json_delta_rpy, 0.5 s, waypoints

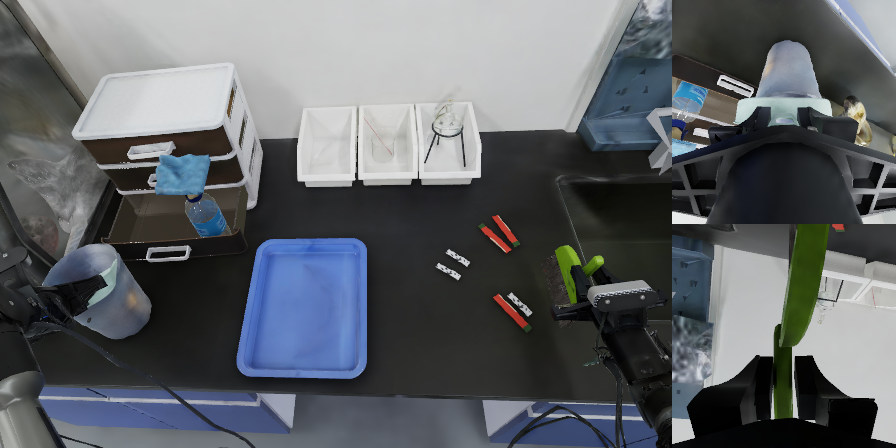R 362 -358 200, 98 9 -18, -12 98 -16, 16. L 226 486 296, 43 33 -84, -63 78 -1, 26. Camera -8 -4 852, 58 11 -81, 7 -99 -9

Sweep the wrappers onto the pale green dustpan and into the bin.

{"right": {"position": {"x": -0.7, "y": 3.4, "z": 0.7}, "rotation": {"roll": 0.1, "pitch": -0.2, "yaw": 0.8}, "grip": 0.11}, "left": {"position": {"x": 0.3, "y": 0.4, "z": 9.8}, "rotation": {"roll": 2.4, "pitch": -2.7, "yaw": -0.8}, "grip": 0.00}}
